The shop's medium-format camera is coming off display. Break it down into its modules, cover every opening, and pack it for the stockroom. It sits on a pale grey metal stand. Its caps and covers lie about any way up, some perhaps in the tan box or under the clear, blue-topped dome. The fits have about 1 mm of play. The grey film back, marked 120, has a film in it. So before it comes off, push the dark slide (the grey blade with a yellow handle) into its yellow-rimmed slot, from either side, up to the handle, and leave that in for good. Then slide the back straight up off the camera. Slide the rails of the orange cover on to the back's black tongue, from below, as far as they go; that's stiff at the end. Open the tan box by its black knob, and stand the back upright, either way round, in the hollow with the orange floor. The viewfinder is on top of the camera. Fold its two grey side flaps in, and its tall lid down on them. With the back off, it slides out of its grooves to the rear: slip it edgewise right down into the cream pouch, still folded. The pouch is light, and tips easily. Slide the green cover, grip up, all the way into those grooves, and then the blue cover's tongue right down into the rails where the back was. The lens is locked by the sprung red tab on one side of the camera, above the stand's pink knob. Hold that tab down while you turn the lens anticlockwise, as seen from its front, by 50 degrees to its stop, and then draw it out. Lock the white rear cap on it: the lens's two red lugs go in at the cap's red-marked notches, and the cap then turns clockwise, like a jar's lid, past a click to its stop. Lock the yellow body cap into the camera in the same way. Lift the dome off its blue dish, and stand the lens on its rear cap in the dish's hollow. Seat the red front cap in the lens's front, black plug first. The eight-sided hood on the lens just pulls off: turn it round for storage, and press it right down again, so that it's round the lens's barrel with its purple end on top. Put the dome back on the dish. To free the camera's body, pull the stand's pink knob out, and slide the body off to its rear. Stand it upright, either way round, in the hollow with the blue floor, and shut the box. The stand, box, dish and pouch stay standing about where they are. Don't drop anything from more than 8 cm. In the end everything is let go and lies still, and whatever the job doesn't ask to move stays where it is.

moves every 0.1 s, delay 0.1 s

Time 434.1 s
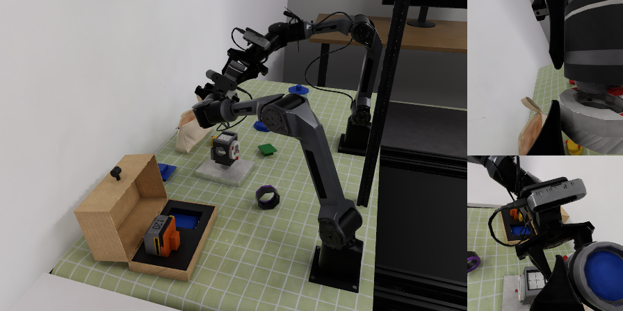C531 R495616547435537434425478562051 L499628546527506596588539473058

L501496502
L501497502
L501497501
L501497501
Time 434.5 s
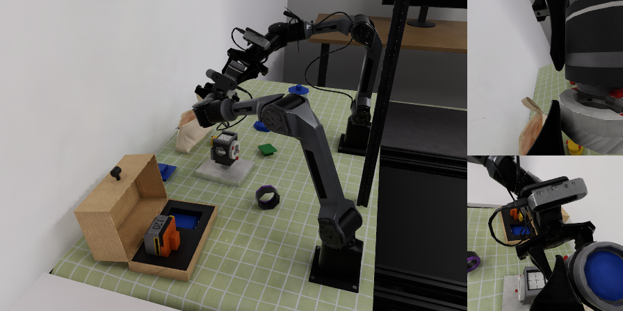C531 R495616547435537434425478562051 L499628546527506596588539473058

L501497501
L501498501
L501498501
L501497500
L501498501
L501498501
L501497500
L501498501
L501498501
L501498501
L501498501
L501497501
L501497500
L501498500
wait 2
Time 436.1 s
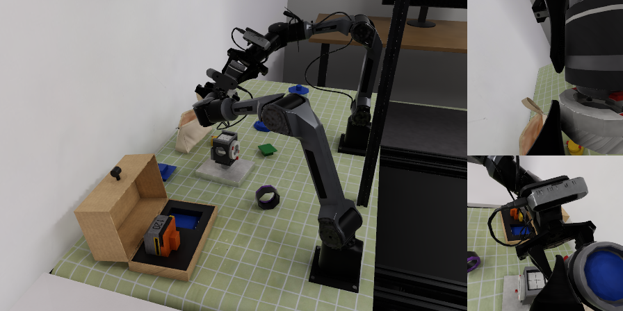C531 R495616547435537434425478562051 L500627546527506596588539473058

hold
L501498500
L502497501
L503496501
L503496502500501500490
L503496501
L503495501
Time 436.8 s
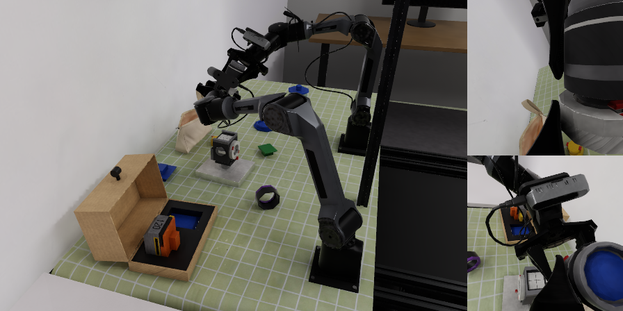C531 R495616547435537434425478562051 L500626547527506596588540472058

L503495501
L503494501
L504493501
L504492501
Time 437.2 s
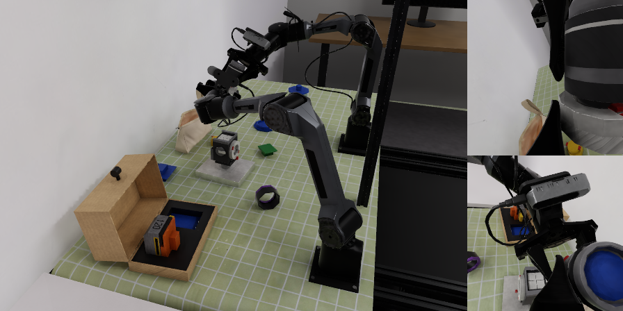C531 R495616547435537434425478562051 L500626547527507596588539472058

L505491502
L506489502
L507488502
L508486503
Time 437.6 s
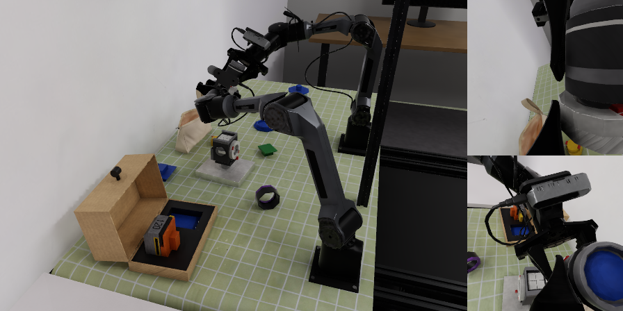C531 R495616547435537434425478562051 L500626547527508596588539472058

L508486503
L508487503
L508487502502502500490
L508487502503502500490
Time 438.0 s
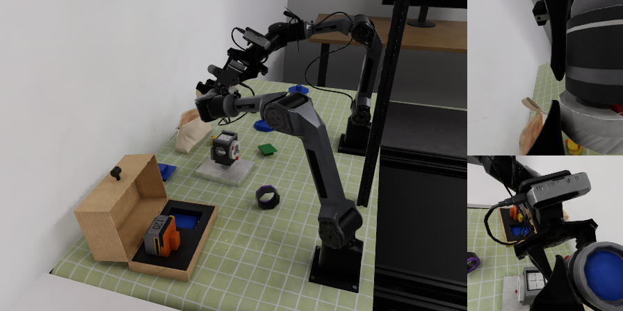C531 R495616547435537434425478562051 L500626547526509596588539472058

L508487502503502500490
L508487502503502500490
L508487502503502500490
L508487502503502500490
L509487502503503500490
L509487502503504500490
L508488502503505500490
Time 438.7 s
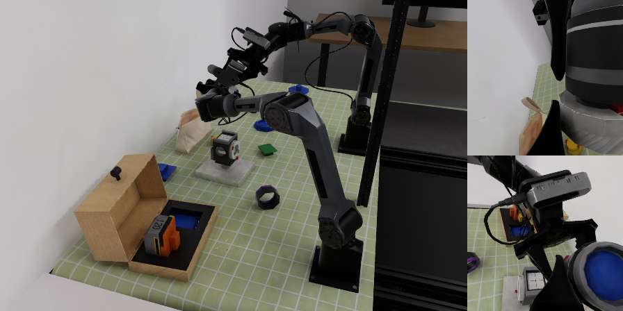C531 R495616547435537434425478562051 L500626547526509596588538472058

L509488502503505500490
L509489502503506499490
L509490501503506499490
L509490501503507499490
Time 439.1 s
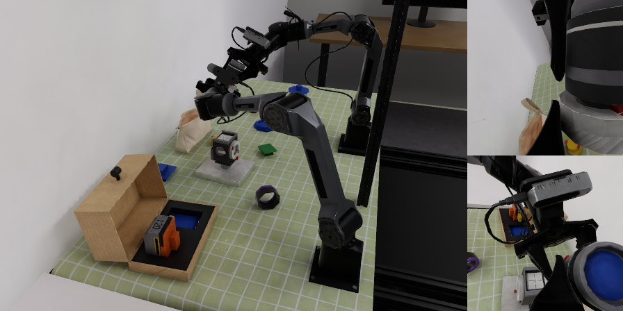C531 R495615547434536434425478562051 L500625547527510596588538471058

L509490501503507499490
L509490501503506499490
L507493501502504499490
L506495500501503498490
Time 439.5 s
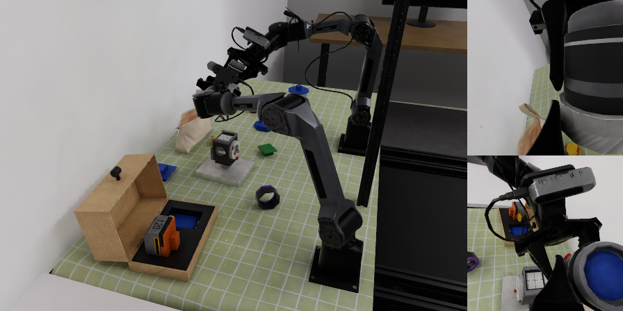C531 R495615547434537434425478562051 L501624547531509595586539468058

L506495500502503498490
L506495500502503498490
L505495500502503498490
L505495500502503498490
L506495500502503498490
L503496500504496500490
L501498500506490502490
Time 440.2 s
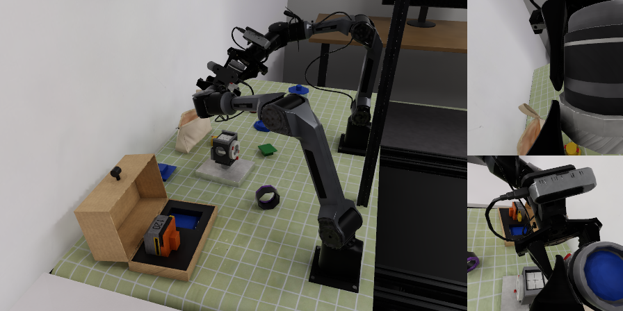C531 R495615547434537434425478562051 L501624547531509594586539468058

L499499501508484504490
L497499502509482505490
L497499502510481505490
L497498501510481505490
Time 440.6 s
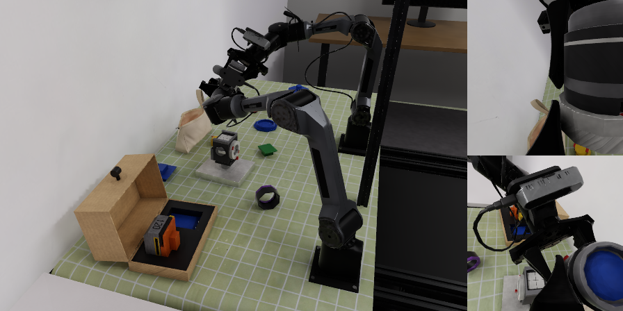C531 R495616547435537434425478562051 L501624547515503599589543485058

L498497501511481505490
L498497501511481505490
L498497500511481506490
L498497500510481506490
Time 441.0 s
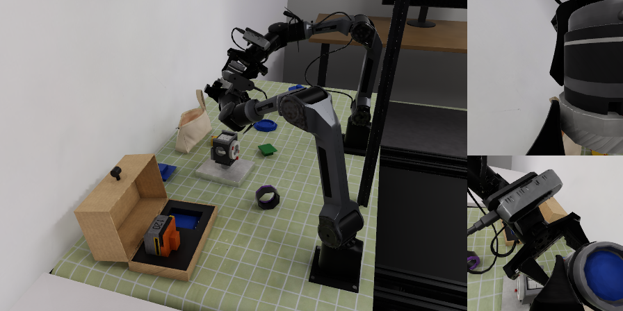C531 R495616547435537434425478562051 L500625548493492599587548509058

L499497499510481506490
L499497499510481506490
L499498499509483506490
L500498499508486505490
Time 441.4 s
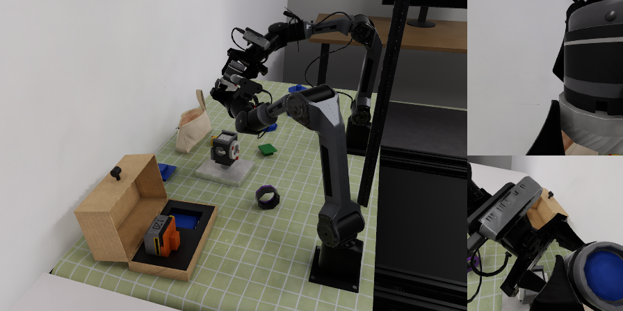C531 R495616547435537434425478562051 L500624549473482595580550532058

L500498500507489505490
L501499500506490505490
L501499500505491505490
L501499500505492505490
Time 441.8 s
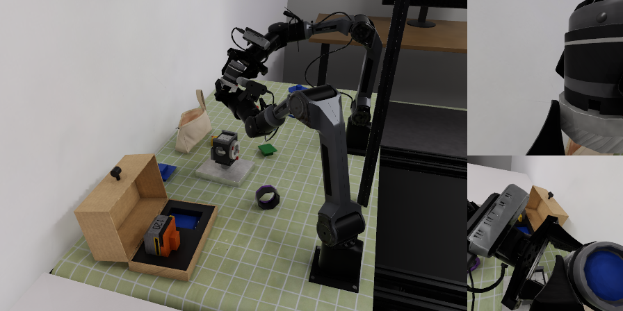C531 R495616547435537434425479563051 L499624549461475589574550546058

L501499500505492505490
L501499500505492505490
L501499500505491505490
L500500500500500500490
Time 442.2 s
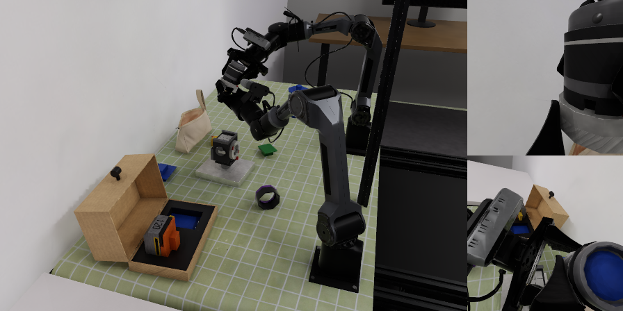C531 R495616547435537434424476561051 L499624550455470584568549554058

R498498500497502499490 L500500500500500500490
R498497500496502498490
R498497500497502499490
R498497500497502499490
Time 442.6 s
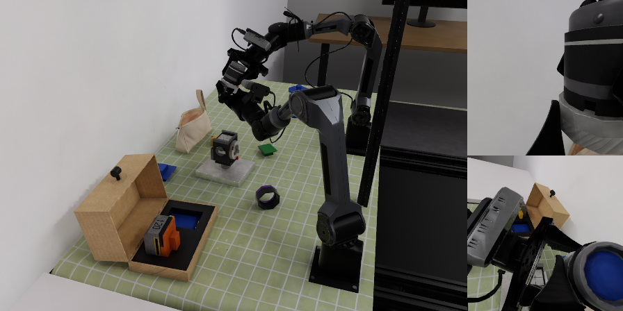C531 R495617547435538434424475560051 L499625550454471584568548555058

R498497500497502499490 L500499500500500501514
R498497500497502499490 L500499500500500501512
R498497500497502499490 L500499500500500501510
R498497502
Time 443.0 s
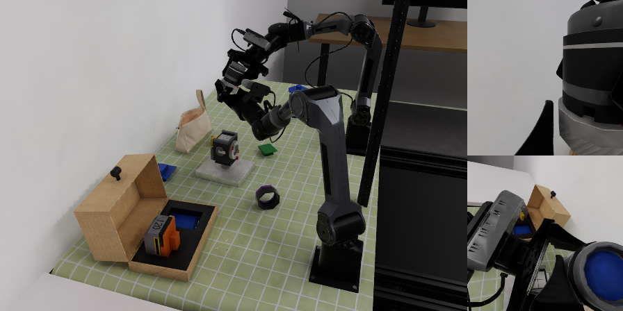C531 R495617546436537433424479561051 L500624550454470584568548555068

R498498503
R499499503 L499502499
R499499503 L505506489497500500500
R499499502 L511512479495500498500
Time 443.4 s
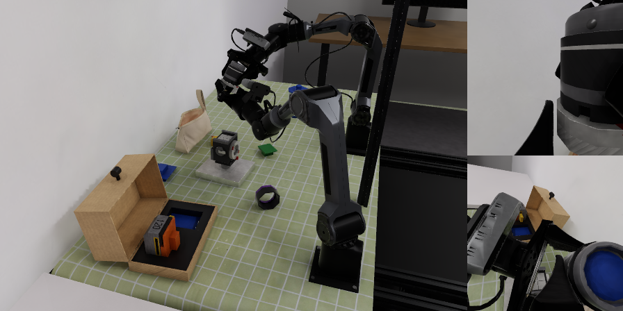C531 R495616546435537434425480562051 L500624550454470584568548555068

R500499502 L509517475488499496500
R500498502 L503520477483499493500
R500498502 L495520483478499492500
R499498502 L488521486475499491500
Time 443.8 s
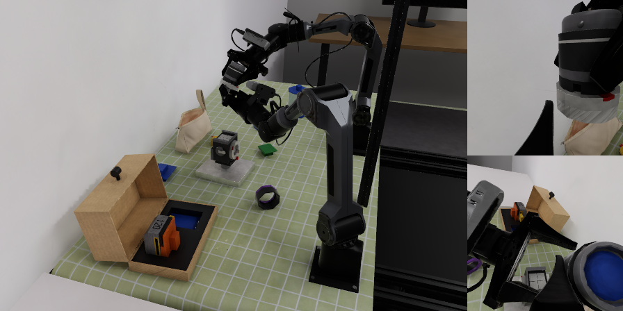C531 R495617546435537434425480563051 L503626543453481586570551550068

R499498502 L485518483473498491500
R500498502 L485514479473498491500
R500498502 L486503471475497492500
R499498502 L486495464478496493500
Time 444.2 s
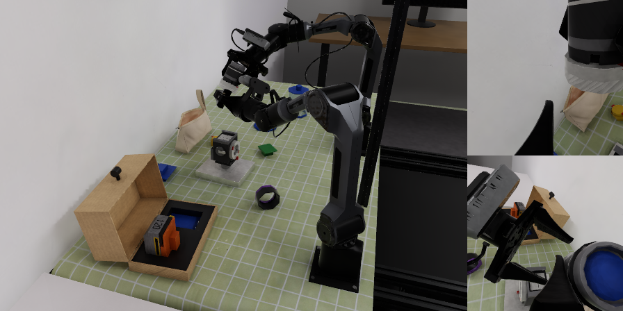C531 R495617546435537434425480563051 L499629536450509586574556537068

R499498503 L488494467482496495500
R500498502 L489490467487496497500
R500498502 L489486466490495498500
R500498502 L489482463493494498500
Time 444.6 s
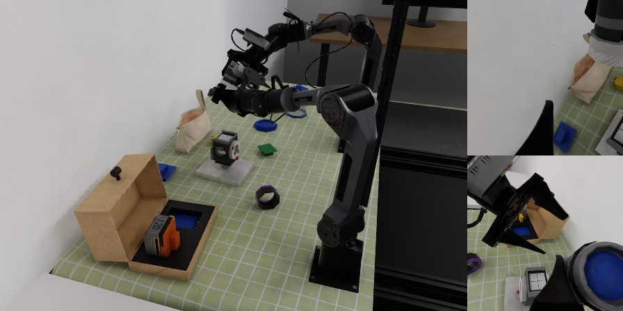C531 R495617546435537434425480563051 L496624526448525581575558530068

R500498502 L492487473494495499500
R497504508500504500490 L492488472496494499500
R494509514499508497490 L491487468497493499500
R492513517499511495490 L489484462498491499500
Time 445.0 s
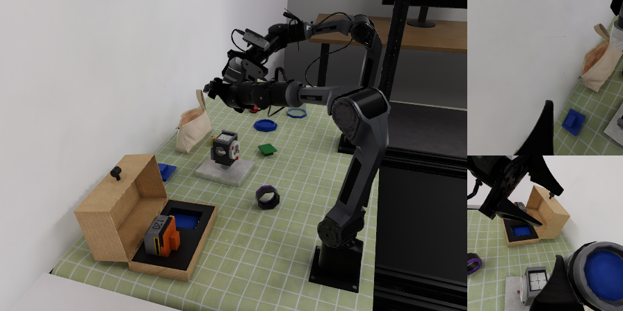C531 R495618547435537434425481563051 L493618517444528578574559532068

R493509515499509497490 L492489472499493499500
R493511518499510496490 L492493470499492498500
R493513521498512495490 L492494465499491497500
R493516524497514494490 L491494456499489496500
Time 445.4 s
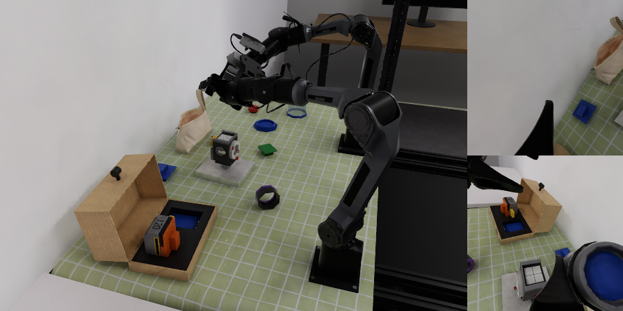C531 R493622551430540440431486571051 L491612507437528573570560538068

R495511519498511496490 L493500467498492496500
R495511520498511496490 L496507467497492494500
R496513522498513496490 L497512463496491492500
R496516525498514495490 L497513455496489491500
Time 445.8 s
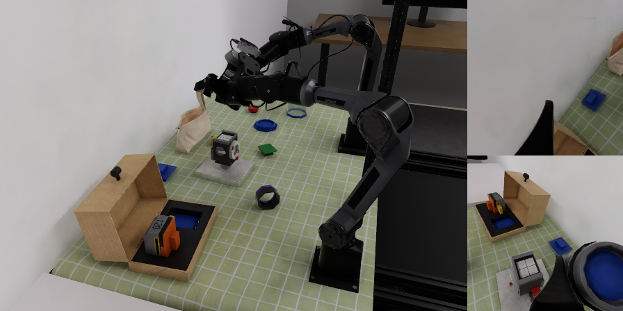C531 R492628557426543448440492580051 L489608496431529567568559544068

R497511521499511496490 L498512466497491493500
R498509522499511497490 L501516467497492492500
R500511523498512496490 L503520464496491490500
R501516526498514495490 L504523456495489488500
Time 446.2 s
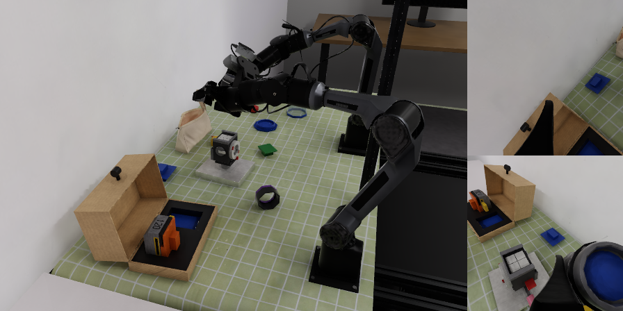C531 R492634563422546457451498587051 L488609485427534559566556550068

R500510521499511497490 L503519468496491490500
R501509522500512497490 L506522469495492489500
R502511524500513496490 L509525466495491488500
R504515527499515495490 L511528459494489486500
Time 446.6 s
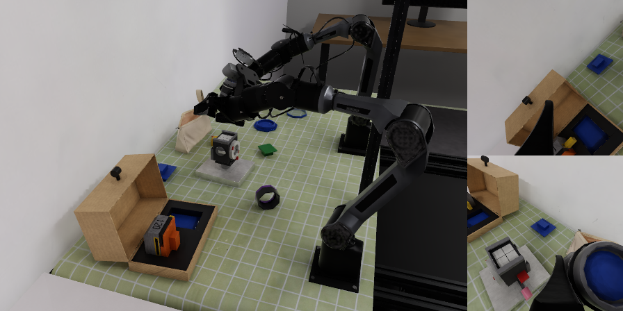C531 R492640569421550466462503593051 L490613474425543550566552554068

R503509521500511497490 L508523471496492489500
R505509523500511497490 L511524472496492488500
R506511525500513497490 L514526470496491487500
R507514528500515496490 L517529466496489485500
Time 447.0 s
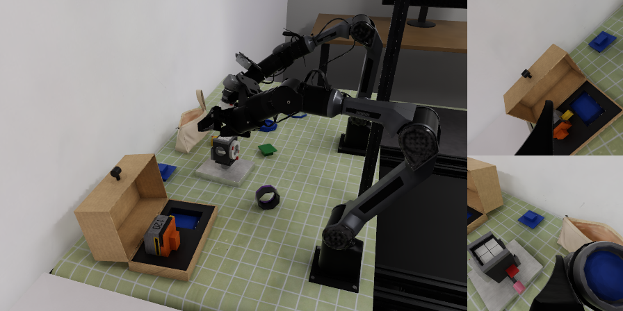C531 R494645575420554475474506596051 L492617466425551542566549557068

R509516531500516496490 L521531465496489484500
R511516532500517496490 L523531464495489483500
R511515531500516496490 L524530466495489484500
R514516532500518495490 L517522478497493488500
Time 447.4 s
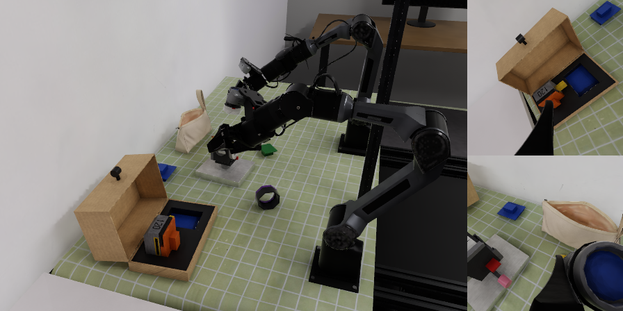C531 R498653584421560489493509599051 L499625454430564531566541563068

R517518535500519495490 L509515488498496492500
R515515530501516496490 L504510494499498496500
R518515531502516496490 L502508496499499497500
R520515532502517496490 L502508497499499497500
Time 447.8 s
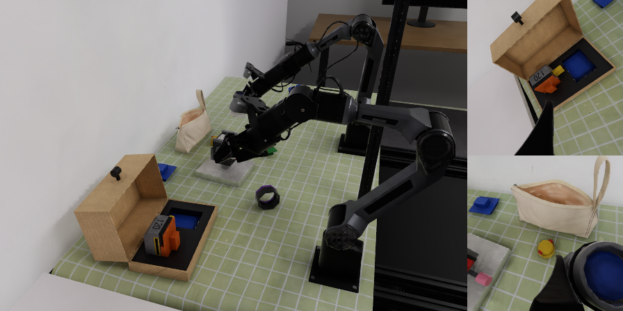C531 R504660593424565503513511599051 L502627451432568527565539565068

R519513529502515496490 L502507497499499497500
R522513530503516496490 L502507498499499497500
R524513531503517496490 L502507498499499497500
R523511528503515497490 L502507497499499497500
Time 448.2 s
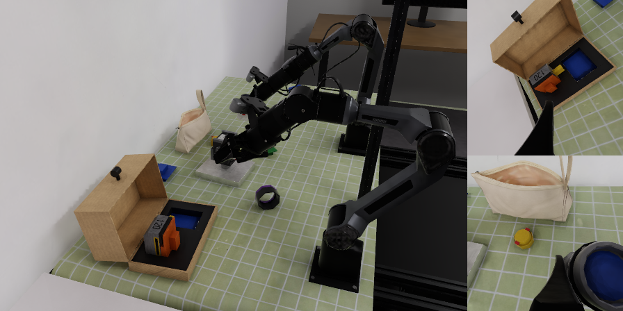C531 R512666600430570516530509595051 L502627450432568527565539565068

R525511529504516497490 L502507497499499497500
R526510528504516497490 L502507497499499497500
R526509527505515497490 L502507497499499497500
R517504520504509498490 L502507497499499497500
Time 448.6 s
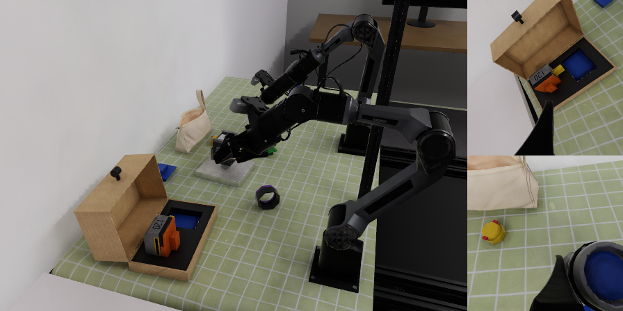C531 R521672607438573529548507587051 L502627450432568527565539565068

R515501518504507499490 L502507498499499497500
R514500516504506499490 L501506498
R515501515505507499490 L501505498
R513500514505506498490 L500504499
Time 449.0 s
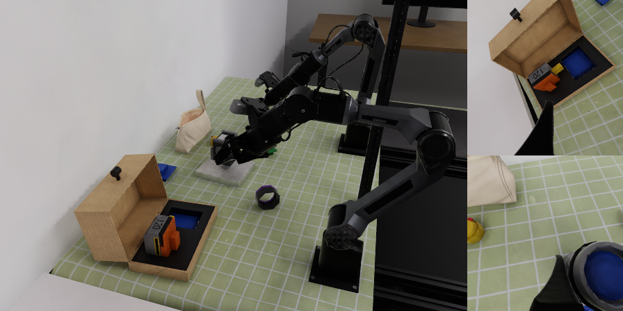C531 R527674611443574535556504583051 L502628450433569526565538565068

R510499513504505499490 L500504499
R508498510504503499490 L500504499
R508498510504503499490 L500504499
R509498510504503499490 L500504499
